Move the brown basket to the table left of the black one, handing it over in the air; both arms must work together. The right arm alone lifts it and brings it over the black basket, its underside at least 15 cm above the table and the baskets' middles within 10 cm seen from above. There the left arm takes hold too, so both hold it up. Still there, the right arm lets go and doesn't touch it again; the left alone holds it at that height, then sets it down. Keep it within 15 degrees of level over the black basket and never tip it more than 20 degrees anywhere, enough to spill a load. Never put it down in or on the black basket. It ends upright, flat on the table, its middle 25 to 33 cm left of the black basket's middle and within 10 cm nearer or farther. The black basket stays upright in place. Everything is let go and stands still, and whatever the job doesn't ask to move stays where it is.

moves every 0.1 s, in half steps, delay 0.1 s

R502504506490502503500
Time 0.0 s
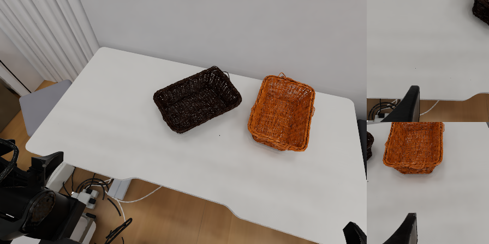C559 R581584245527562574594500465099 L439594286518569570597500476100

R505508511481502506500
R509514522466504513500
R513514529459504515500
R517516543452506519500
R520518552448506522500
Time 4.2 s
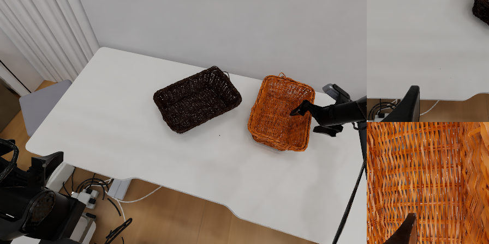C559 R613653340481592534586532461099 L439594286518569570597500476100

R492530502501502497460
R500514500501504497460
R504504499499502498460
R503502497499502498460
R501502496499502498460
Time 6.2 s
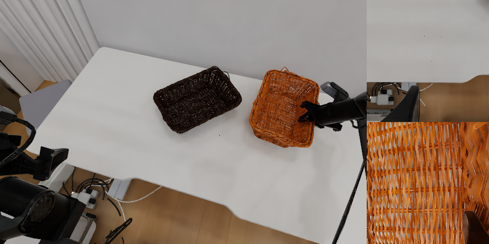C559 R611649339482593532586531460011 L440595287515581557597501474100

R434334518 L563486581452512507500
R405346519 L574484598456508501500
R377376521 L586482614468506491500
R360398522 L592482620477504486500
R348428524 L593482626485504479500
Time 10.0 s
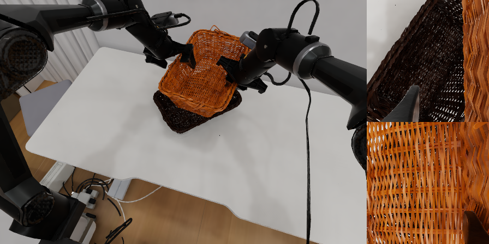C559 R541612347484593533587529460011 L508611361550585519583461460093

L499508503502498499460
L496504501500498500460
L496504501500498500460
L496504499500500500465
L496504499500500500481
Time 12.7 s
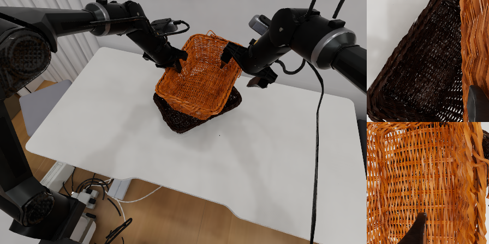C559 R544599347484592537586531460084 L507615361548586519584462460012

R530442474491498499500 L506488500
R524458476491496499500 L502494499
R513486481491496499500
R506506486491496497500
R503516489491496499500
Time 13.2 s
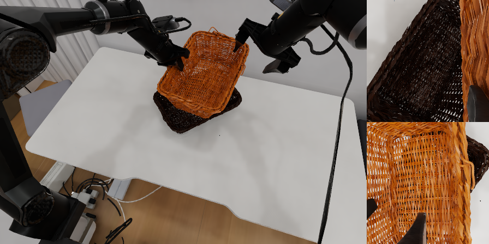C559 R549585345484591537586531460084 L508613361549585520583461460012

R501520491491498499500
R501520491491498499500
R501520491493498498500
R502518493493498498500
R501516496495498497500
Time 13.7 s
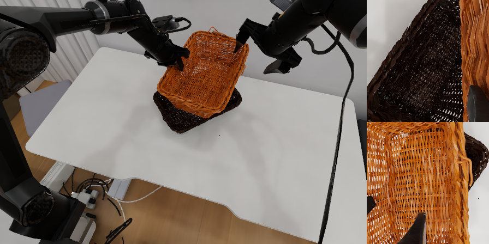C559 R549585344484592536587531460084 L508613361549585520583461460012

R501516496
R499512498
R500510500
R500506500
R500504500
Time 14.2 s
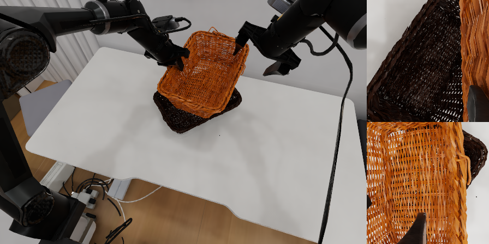C559 R549586344484593534587530460084 L508613361549585520583461460012

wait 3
L478500509
L455500516
L415500529500498500490
L380502539
L357504546498496501490
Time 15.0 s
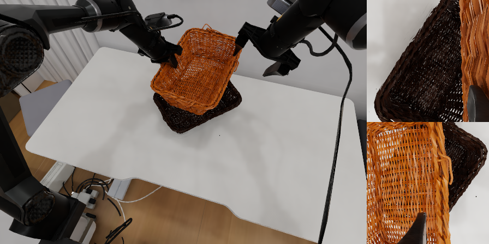C559 R549587344484593534587529460084 L501612364549584521583461461012

L349506547496496501490
L348506545496496499490
L350504544
L352516544496498499490
L354526541496498499490
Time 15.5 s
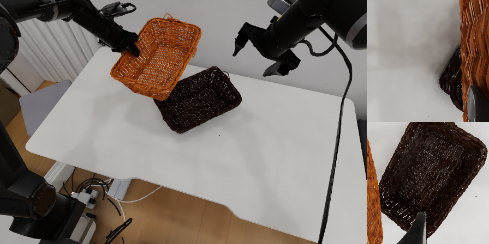C559 R549587344484593534587529460084 L470611376548584525585461465012

L361550539496498499490
L367570537495498497490
L386600529493498498490
L400622523493498498490
L429642514495500497490
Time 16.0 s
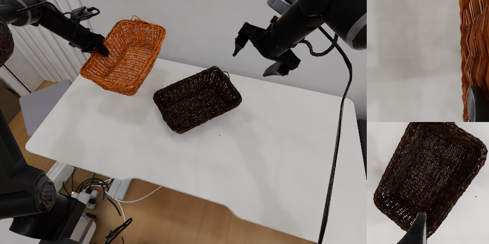C559 R549587344484593534587529460084 L444620386547584527587462469012

L449654510
L471646507
L484632503
L493596498
L497570497
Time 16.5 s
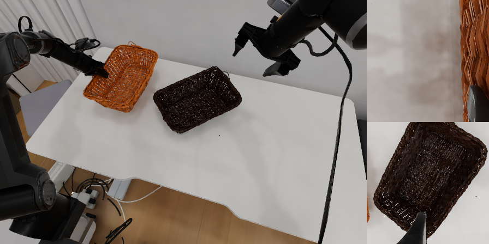C559 R549587344484593534587529460084 L434649388547585526587461470012

L499548496
L499540496
L500530494
L500520494
L500516492
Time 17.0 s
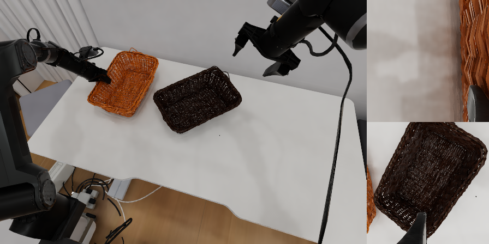C559 R549587344484593534587529460084 L434658388547584527587461470012

L499516490
L499516490
L499516490
L499516490
L499514490
L501514489
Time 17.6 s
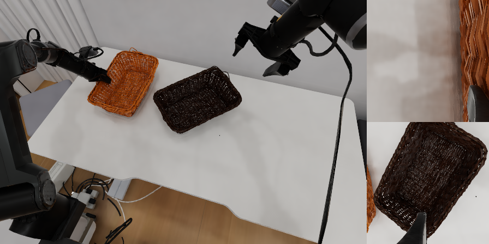C559 R549587344484593534587529460084 L434658388547584527587461470012

L499514490
L499512490
L499512490
L500510492
L500510492
L500510492
L500510492
L500510492
L500508494
L500508494
L500508494
L500506494
L500506494
L500506494
L501506496
L501506496
L501506496
L501506496
L501506496
L501506496
L501506496496500499540
L501504496496500499540
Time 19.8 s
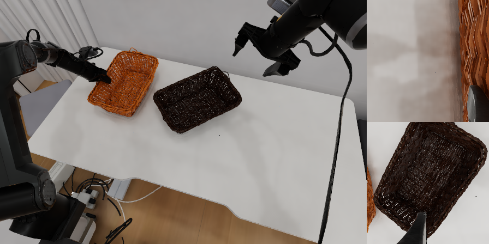C559 R549587344484593534587529460084 L434658388548584526586460469016

L490474503498498501540
L482418529508494500540
L469374541510494499530
L458348548513496500514
L460350548513496500500
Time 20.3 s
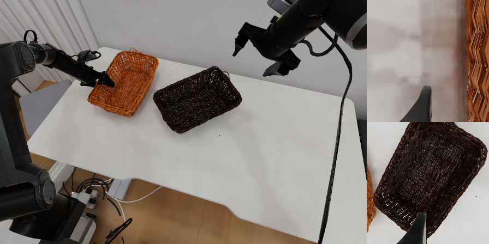C559 R549587344484593534587529460084 L431657384549585520586458471083

L465364542511496501500
L481402533511496501500
L493428525509496501500
L501444523511496501500
L502448527511496501500
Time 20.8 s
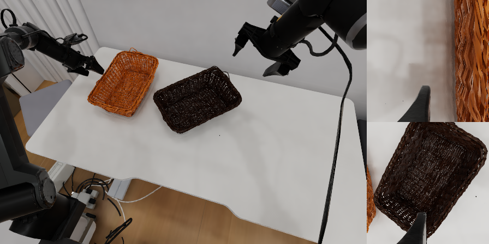C559 R549587344484593534587529460084 L425644387549585520586458471084

L502448527513496500500
L502448527513496500500
L503456524511498501500
L503470518508498500500
L505486509
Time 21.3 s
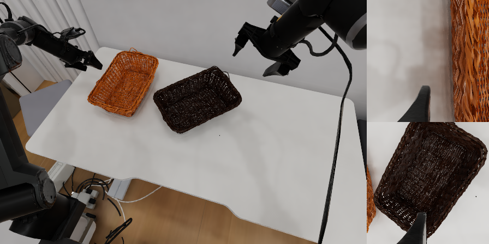C559 R549587344484593534587529460084 L425639390547585524587460470084

L505496503
hold
hold
hold
hold
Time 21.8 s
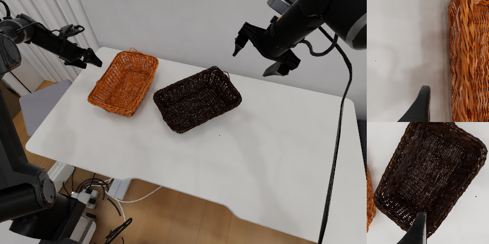C559 R549587344484593534587529460084 L425638391548584525587460470084

hold
hold
hold
hold
hold
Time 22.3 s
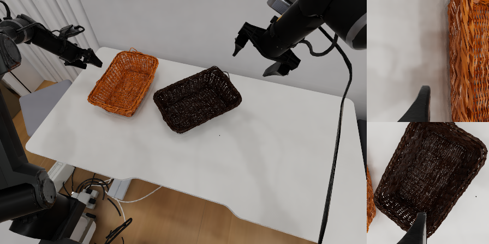C559 R549587344484593534587529460084 L425638390548584525586460470084

hold
hold
hold
hold
hold
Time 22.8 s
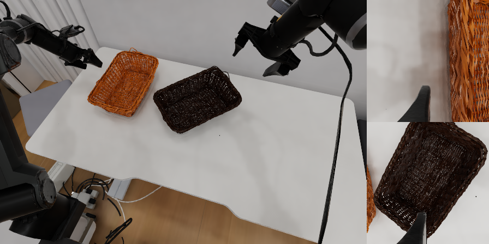C559 R549587344484593534587529460084 L425638390548584525586460470084

done
